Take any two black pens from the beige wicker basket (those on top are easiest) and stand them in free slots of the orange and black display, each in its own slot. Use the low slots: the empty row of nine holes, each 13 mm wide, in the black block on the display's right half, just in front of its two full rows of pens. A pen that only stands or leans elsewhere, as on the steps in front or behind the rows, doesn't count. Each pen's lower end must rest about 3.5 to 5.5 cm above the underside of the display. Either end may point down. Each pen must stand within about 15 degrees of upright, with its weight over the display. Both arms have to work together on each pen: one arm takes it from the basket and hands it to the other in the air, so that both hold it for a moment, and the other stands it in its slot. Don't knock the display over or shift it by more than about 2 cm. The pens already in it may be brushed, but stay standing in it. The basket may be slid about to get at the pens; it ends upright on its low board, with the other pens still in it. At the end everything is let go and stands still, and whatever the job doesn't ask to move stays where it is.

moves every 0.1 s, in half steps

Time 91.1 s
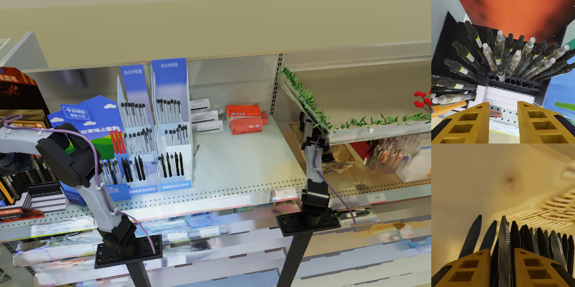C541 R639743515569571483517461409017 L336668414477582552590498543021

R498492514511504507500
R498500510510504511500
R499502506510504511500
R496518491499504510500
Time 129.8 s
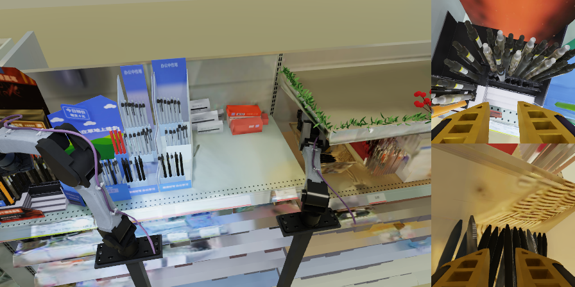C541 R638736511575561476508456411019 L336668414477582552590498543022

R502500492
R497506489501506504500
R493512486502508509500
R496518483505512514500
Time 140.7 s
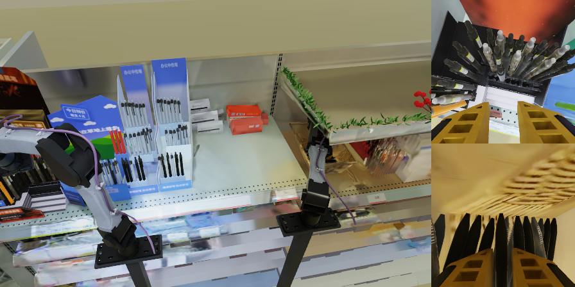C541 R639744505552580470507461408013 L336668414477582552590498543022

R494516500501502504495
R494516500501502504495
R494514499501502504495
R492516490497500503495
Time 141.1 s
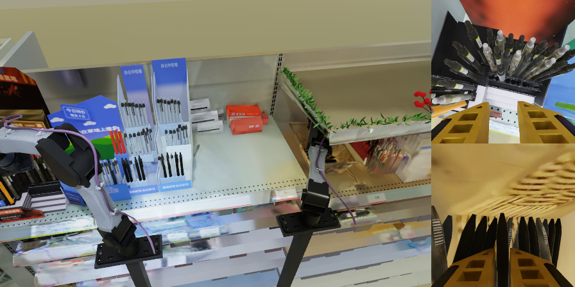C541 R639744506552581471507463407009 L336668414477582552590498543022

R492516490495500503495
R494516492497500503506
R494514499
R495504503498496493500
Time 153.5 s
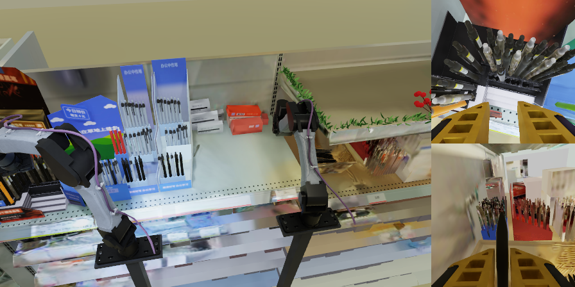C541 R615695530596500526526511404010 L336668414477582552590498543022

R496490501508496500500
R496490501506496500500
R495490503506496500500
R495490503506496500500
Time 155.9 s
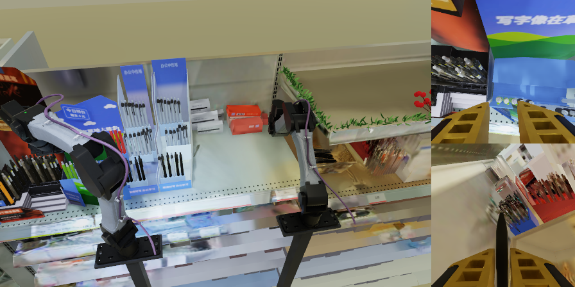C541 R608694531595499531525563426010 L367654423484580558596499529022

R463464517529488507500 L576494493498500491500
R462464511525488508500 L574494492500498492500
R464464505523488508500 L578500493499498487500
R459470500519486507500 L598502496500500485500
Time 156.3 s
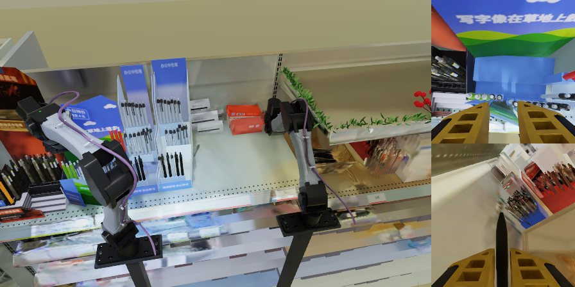C541 R602691532594498535525572435010 L379653425488579560596495526022

R467482500511488505500 L574498494501498488500
R464492495507486506500 L572496492503496486500
R465494491503486505500 L576496495504494483500
R462492488501484504500 L589498500505498479500
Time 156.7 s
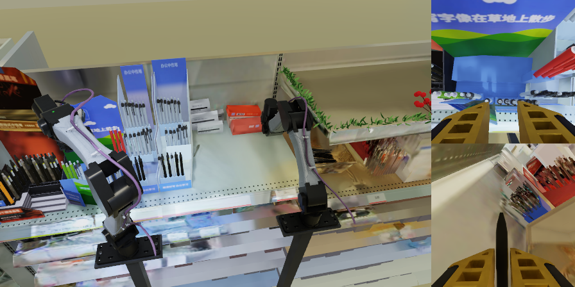C541 R597690530592499538526575439010 L391651426493578562596489524022

R455488489501482504500 L595490502510498476500
R455492489499480504500 L592486503513494472500
R459496490497482503500 L585486505514494470500
R461498492495480505500 L586482510517496467500
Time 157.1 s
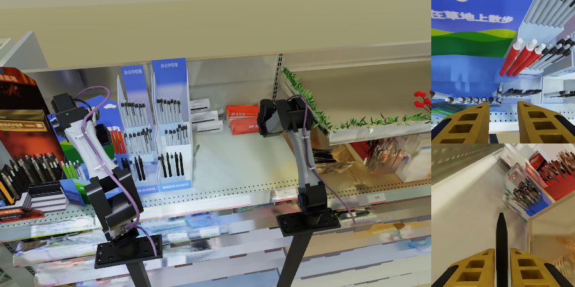C541 R591689526590501544528576441010 L405649426502574567595477522022

R461498492491478504500 L585476514518496463500
R465500493489478503500 L579474514519498466500
R466498495485476500500 L579464520524500465500
R466500497480476499500 L579460522525502461500
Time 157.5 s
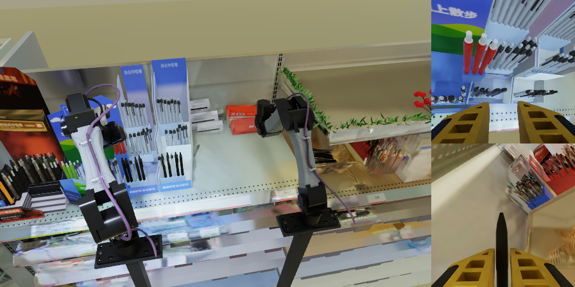C541 R587688524586504551532573440010 L417647428515569571590460519022

R471502499480478497500 L571462522524502465500
R471500501476476498500 L572460525524506465500
R469500500472474497500 L578458526524510463500
R473502499474476495500 L568460526523510469500
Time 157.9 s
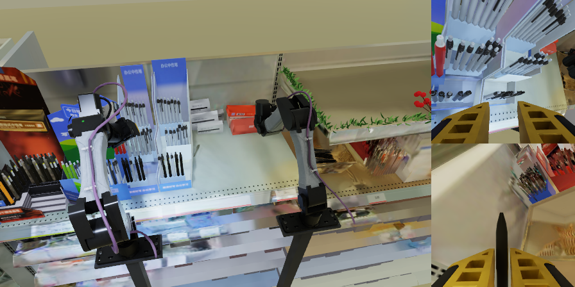C541 R583687523581508558538567437010 L429643430530560574582444512022

R468502504474472497500 L570458526524514469500
R466506506469468498500 L575458530526516470500
R467508506471470499500 L570462526525518473500
R461510507469466500500 L575462528527522476500
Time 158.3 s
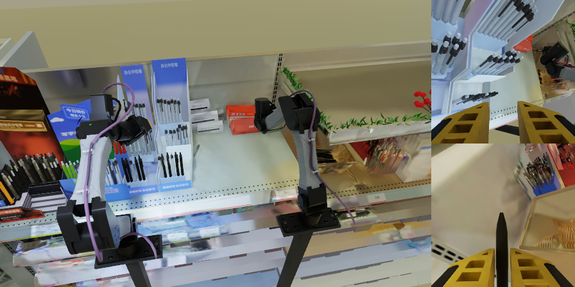C541 R580686524574515565545561435010 L440642433544551574574433501022

R455518505466462504500 L579460529532526479500
R458524504468466502500 L572462525531524483500
R451526500466464506500 L575464523536528489515
R445530496463460509500 L578464524541530492515
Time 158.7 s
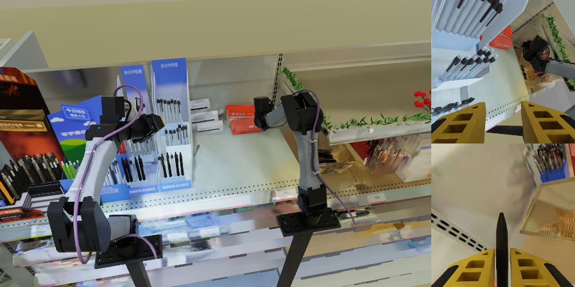C541 R574688524564526573554553434010 L452641436558540571568428485032

R453526496469466509500 L563468518536526495508
R451526491468466510500 L565474519538526497500
R448530487465464514500 L569476520543528501500
R440536476459462516500 L584488518550532507500
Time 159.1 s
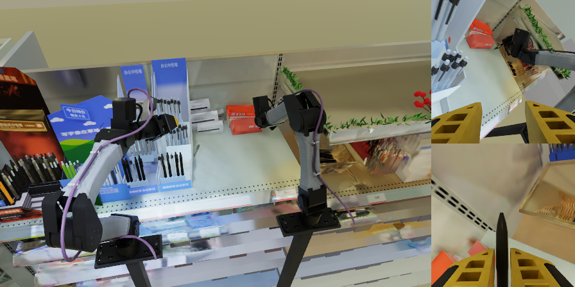C541 R568691523551541576561545435010 L464641437569531565563431466036

R436534469458460520500 L584492518555532512500
R436532461455462522500 L580490518561528513500
R435530454455464523500 L576488519564524514500
R438528445452468525500 L576490519568520515500
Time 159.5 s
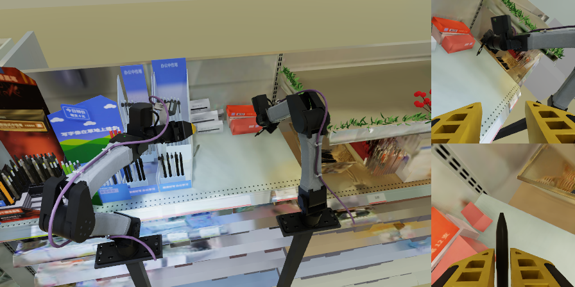C541 R561697516534561571568536437010 L478644438580524556558443442036

R437520438452470527500 L576490519571516514500
R440512429451474529500 L576490519573512515500
R444508422451476529500 L577490522573508513500
R448506412451480529500 L578486524574500511500
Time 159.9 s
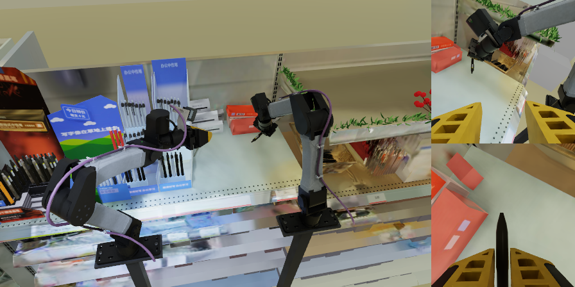C541 R554701506519580558572529437010 L492649438585518550553465423036

R450502405449482528500 L577484528575494507500
R461498428461486523500 L551476526561490503500
R463492427463490524500 L543478527554486499500
R465488419461492525500 L545480526549484496500
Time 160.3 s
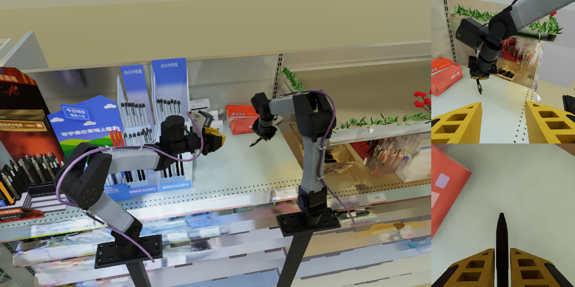C541 R550702495507591541573523435010 L503651440585510552553486416036

R468486430466494520500 L542486521540486496500
R466478423465494522500 L541504517532484496500
R466476415461494523500 L537506516530480495500
R471476420463496522500 L534502513526482494500
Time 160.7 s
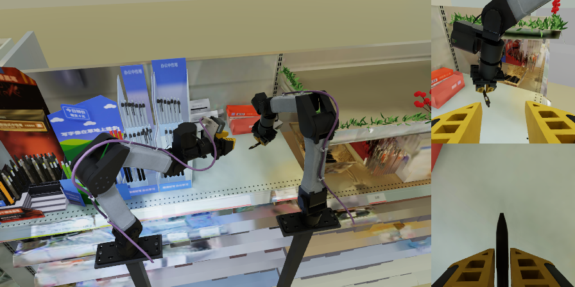C541 R547701484499597526572519434010 L512656441583507555555496417036

R472470416462498521500 L533516508520482495500
R472466408460500521500 L529520509518480492500
R475468413462500519500 L526520505517482492500
R474462407460500521500 L525530500512482493500
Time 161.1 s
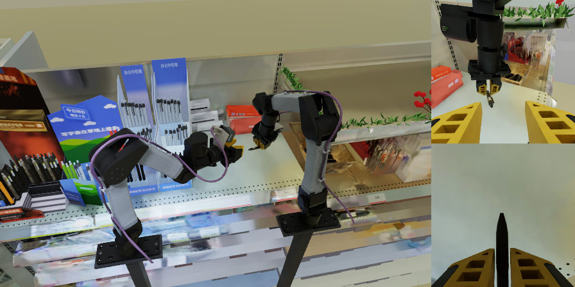C541 R545698473492599510571513431010 L519664440581506558558499419036

R476460407458502518500 L519526499511480490500
R478458410458502518500 L519524499509482490500
R481466431467502514500 L508512500509484490500
R485466438470504513500 L502504500507484489500
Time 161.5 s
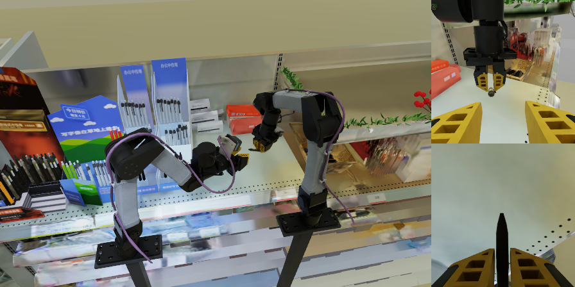C541 R543695464486599496570507429010 L523671439578507562562500421036

R486468443474504512500 L498500500507486487500
R485466445474504512500 L501506496507488489500
R486466449477502511500 L501512496504488491500
R487470453479502509500 L499508496504488493500
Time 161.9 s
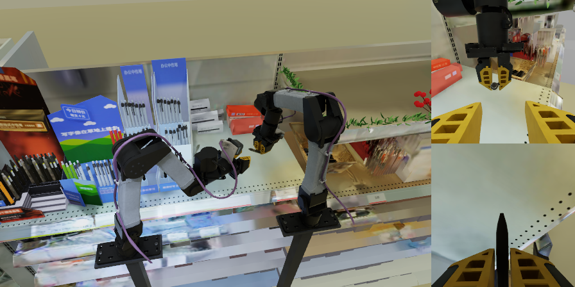C541 R542692459483598488569503428010 L524674438577506564564500423036

R488472458481502510500 L499502498504490491500
R488472460481502510500 L499502498502490490500
R489474462482502508500 L496506499502490490500
R489474462482502508500 L499506496502492492500
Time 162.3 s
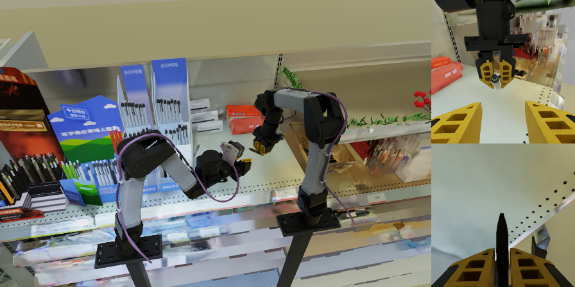C541 R542691455481597484568501427010 L525676437575505565565501424036

R490474466483502508500 L497502497502492490500
R489476470486502507500 L494496499502492490500
R489478477488502505500 L494494500502494490500
R491480479490502506500 L494494500502494492500
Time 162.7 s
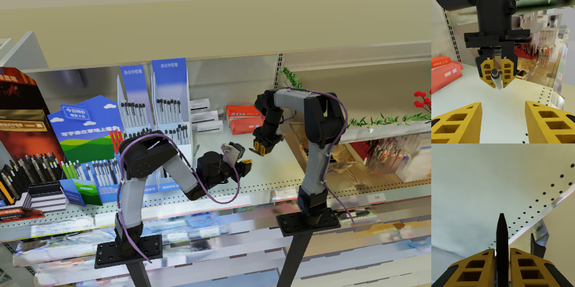C541 R541690454481596482568500427010 L526676437575505566566500425036

R490480481490502506500 L494494499502494492500
R492482482490502506500 L494496499502494492500
R492482482490502506500 L494496499502494492500
R492482482490502506500 L494496499502494492500
R492482482490502506500 L494496499502494492500
R492482482490502506500 L494496499501496494500
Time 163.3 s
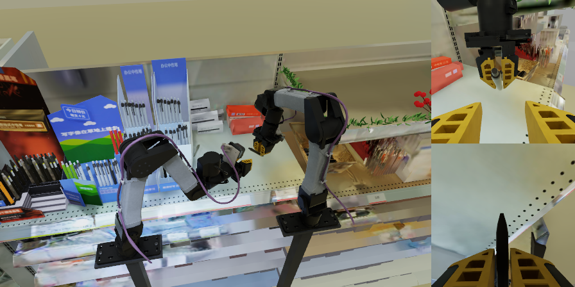C541 R541690453480596481568500426010 L526676437575504566566500425036

R494484484491500504500 L494496499501496494500
R497490489493500502500 L494496499501496494500
R498496493 L494498499501496494500
R500500494 L494498499501496494500
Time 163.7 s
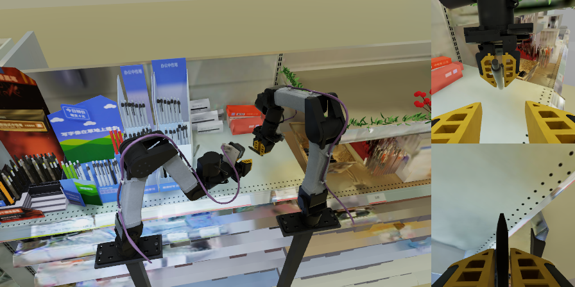C541 R540688452478595478568499426010 L526676437575504566566500425036

L494496499501496494500
L494496499501496494500
L494496499501496494500
L494498499501496494500
L494498499501496494500
L494496499501496494500
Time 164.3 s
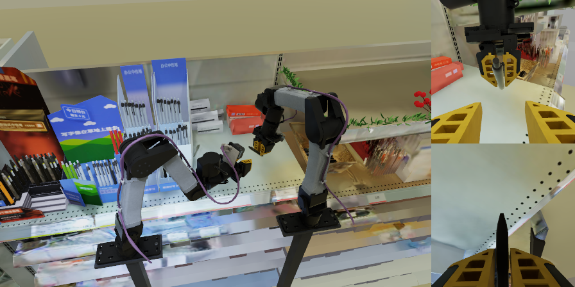C541 R540688452478595478567498426010 L525676437575504566566500425036

L496496499501496494500
L496496499501496494500
L496496499501496494500
L496498499501496494500
L496498499500496494500
L496498499500496494500
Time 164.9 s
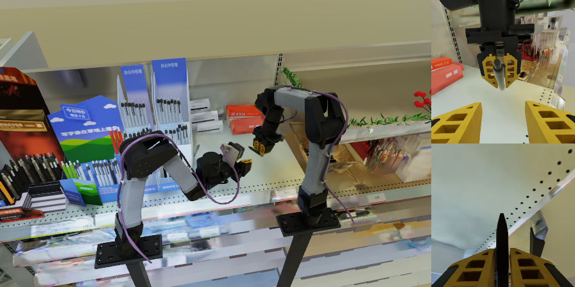C541 R540688452478595478568498426010 L525676437575503567567500425036

L496498499501496496500
R502500500 L509486515499496498500
L518478525498498500500
L522476528
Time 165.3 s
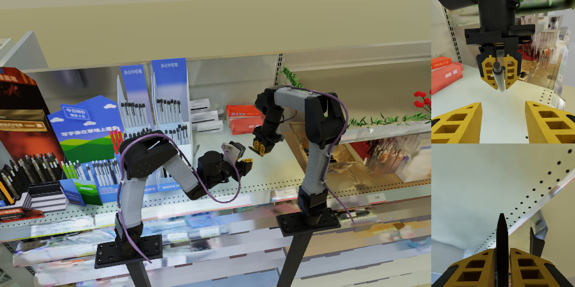C541 R540688451478595477568498426010 L527675438575504567567500425036

L527476530495498503492
L523486531492498506492
L523492531490498508500
L514494524492498506500
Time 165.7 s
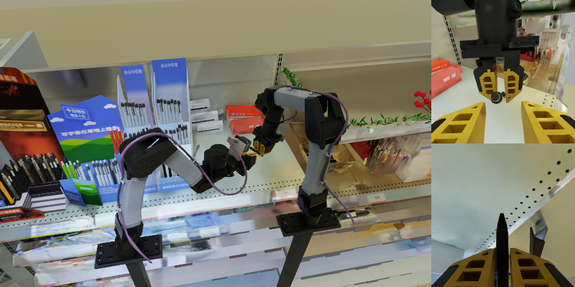C541 R540688451478595477568498426010 L531672441574507567567500426029

L513496520492498506500
L512496519492498506500
L515490522493498504500
L515486522493498504500
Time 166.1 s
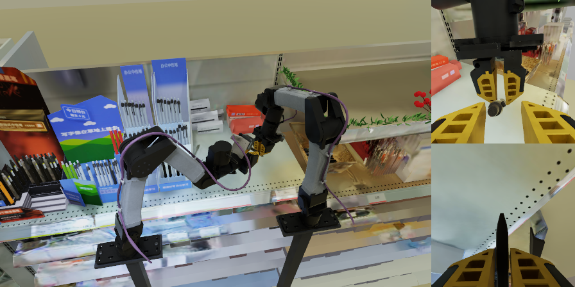C541 R540688451478595477568498426010 L533673443573512567567500426029

L513488522493498504492
L512490519491500504492
L508492517493500502495
L505492514
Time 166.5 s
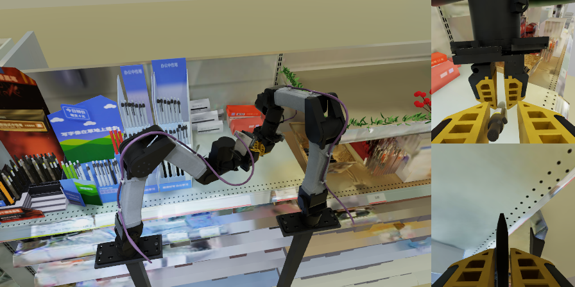C541 R540688451478595477568498426010 L534673445573517566567500426021

L504490509498500500480
L504486509499500498480
R499500504 L504484507499500498491
L504484507500500498491
L504484507500500498491
L504484507
L504484507
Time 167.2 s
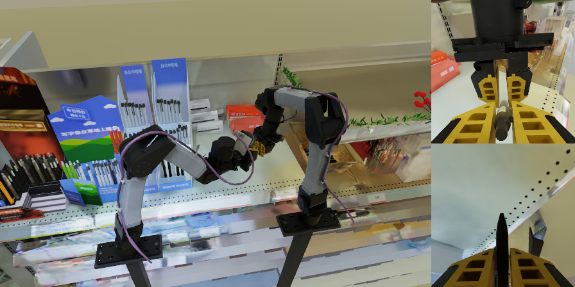C541 R541688451478595477568498427009 L534673445573517566567500426010

L504484507
L505486505
L503486505
L503488503
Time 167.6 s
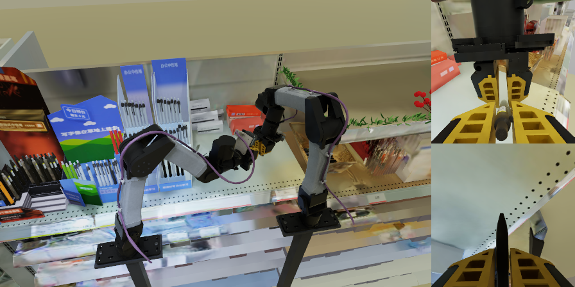C541 R541688452478595477568498427009 L534673446573518566567500426010

L501488502
L501488502
L501488502
L501488502
L501488502
L501488502
L501488502
L501488502
L501488502
L501488502
L501488502
L502488500
L502488500
L502488500
L502488500
L502488500
L502490500
L502490500
L502490500
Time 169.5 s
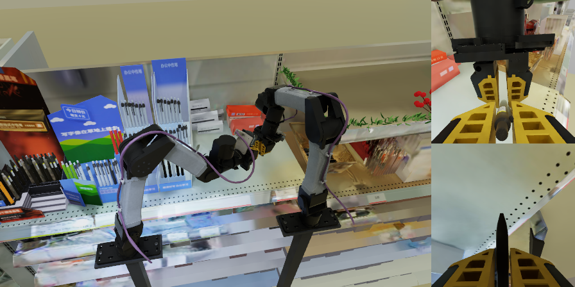C541 R541688452478595478568498427009 L534673446573519566567499426010

R498502500498502500514 L502490500
R498502500498502500513 L502490500
R500502500500500500508 L500492500
R504502501 L497504497
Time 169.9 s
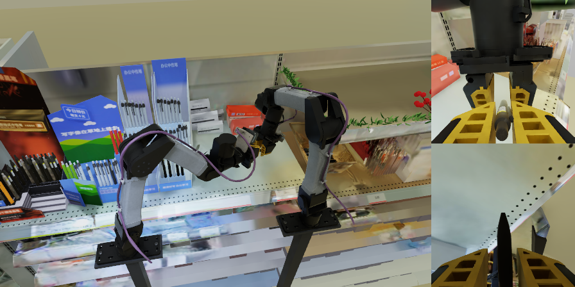C541 R540687451477594477566498425022 L535671446573516566567499426010

R505504503 L495510497
R507504504503494497500 L495510497
R513488507503494497500 L486508488
R515472512503494497500 L478506480
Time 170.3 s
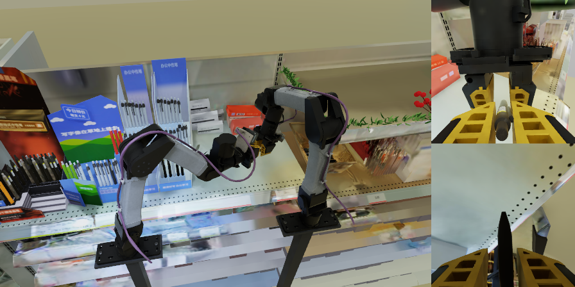C541 R539687452476594477565498424022 L535670446573516566567499426010

R521450516503494497500 L458502462
R530438514501494496500 L438502443
R528438526507492498500 L436498461492502506491
R528444534511492499500 L448490485489502512491
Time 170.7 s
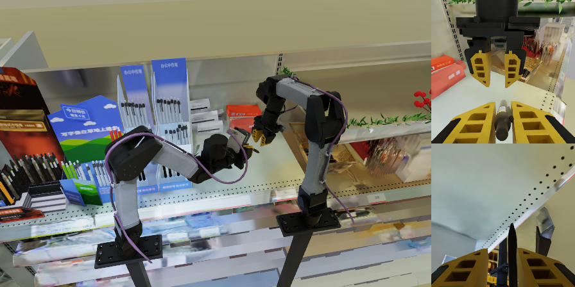C541 R539677457474595482565504424022 L528665442573514567568499426010

R528466520505492497500 L450488504481504516491
R528486505500492494500 L441498512475506525491
R527500492496492493500 L433494510469508525491
R524502494496492493500 L430492499467510525491
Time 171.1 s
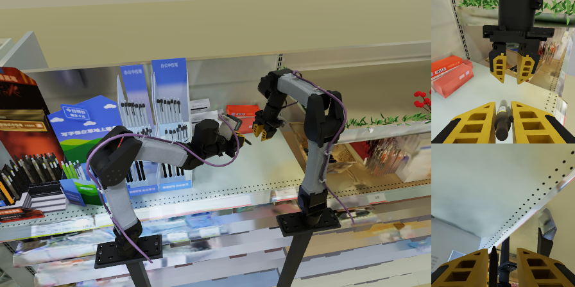C541 R540674458473595484565505424022 L519657447573520566568497426010

R524500496500492494500 L426498483461510523491
R523500498500492494500 L422506474457510522491
R523500498500492494500 L444524469462508519491
R523500498500492494500 L439528464461508517491
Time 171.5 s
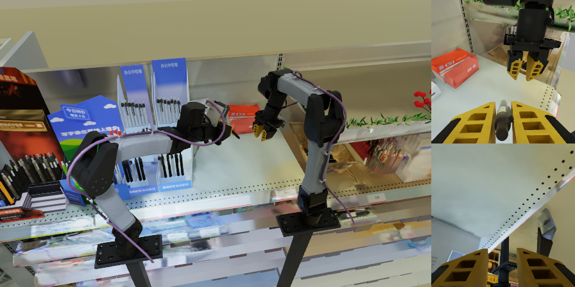C541 R540674458473595483565505424022 L509649447573530562567491426010

R523500500500492494500 L434528458457506516491
R523500500500492494500 L439524466461504515491
R523500500500492494500 L432510460461500508491
R523500500500492494500 L428508452459500508491
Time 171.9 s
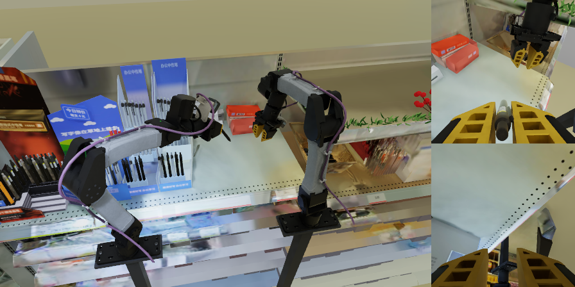C541 R540674458474595483565504424022 L499646445572540558567483428010

R523500500501492494500 L431518455459498508491
R521500499501494494500 L426518452455494507491
R517500498501496494500 L423526447451492506491
R515500500501496494500 L429532449453492506491
